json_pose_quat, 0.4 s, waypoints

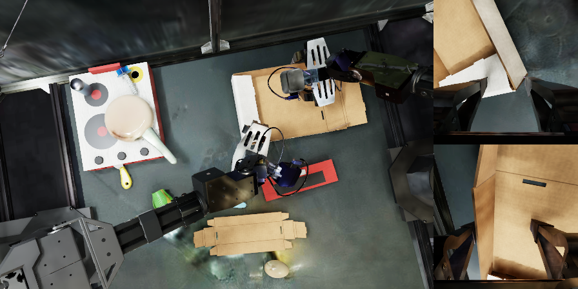R 320 -196 24, 25 27 -93, -96 -7 -28, 63. L 181 -36 44, 40 -21 -89, -77 45 -45, 47. Camera 131 54 767, 7 -2 -100, -19 -98 0
{"right": {"position": [0.320, -0.196, 0.024], "rotation": [0.186, -0.731, 0.657, -0.003], "gripper": 0.063}, "left": {"position": [0.181, -0.036, 0.044], "rotation": [0.127, -0.484, 0.843, -0.196], "gripper": 0.047}}

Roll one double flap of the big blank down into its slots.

{"right": {"position": [0.302, -0.201, 0.000], "rotation": [0.151, -0.740, 0.656, 0.003]}, "left": {"position": [0.181, -0.028, 0.050], "rotation": [0.083, -0.346, 0.915, -0.189], "gripper": 0.060}}
